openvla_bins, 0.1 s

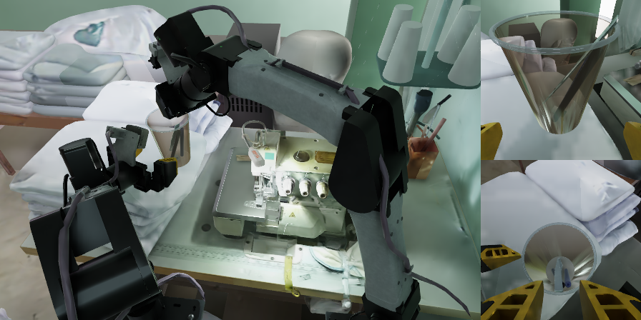R -136 -120 707, -44 7 89, 79 -45 42, 27. L -195 -10 774, 47 -41 78, 88 29 -38, 94. Camera 699, -5 -73 -68

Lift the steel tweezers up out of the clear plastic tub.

128 127 128 128 128 128 74 128 128 128 128 128 128 255
